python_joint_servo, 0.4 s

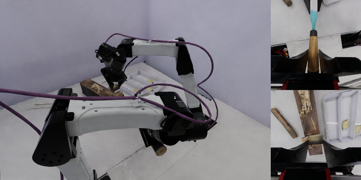R joints 44 113 110 -62 19 36, 345 -20 173, 51 4 -86, 7 -100 0, 49. L joints -115 88 80 -89 -47 -109, -10 36 184, 70 -22 -68, -19 -97 12, 33. Camera -251 274 633, 65 -47 -60, -59 -81 0
right.servo_j([0.767, 1.973, 1.917, -1.087, 0.334, 0.624])
right.gripper.move(0.049)
left.servo_j([-2.005, 1.530, 1.394, -1.546, -0.813, -1.895])
left.gripper.move(0.033)

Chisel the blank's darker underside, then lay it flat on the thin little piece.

right.servo_j([0.757, 2.016, 1.989, -1.210, 0.242, 0.594])
right.gripper.move(0.036)
left.servo_j([-2.005, 1.530, 1.392, -1.544, -0.818, -1.894])
left.gripper.move(0.022)
